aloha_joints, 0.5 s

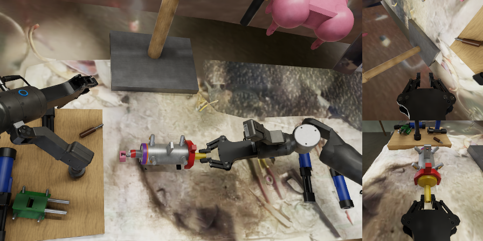R joints 68 54 -105 -82 54 -16 44, 392 -98 23, 3 88 -48, 100 -2 3, 17. L joints -93 74 110 -106 27 -17 -10, 502 196 161, 61 -60 -52, -11 58 -81, 22. Camera 154 193 707, 43 -30 -85, -11 -95 28
[-1.620, 1.290, 1.922, -1.849, 0.479, -0.293, -0.168, 0.30, 1.192, 0.947, -1.825, -1.437, 0.939, -0.275, 0.771, 0.23]

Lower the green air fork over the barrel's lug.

[-1.606, 1.406, 1.946, -1.812, 1.127, -0.437, 0.419, 0.30, 1.192, 0.947, -1.825, -1.437, 0.939, -0.275, 0.771, 0.00]
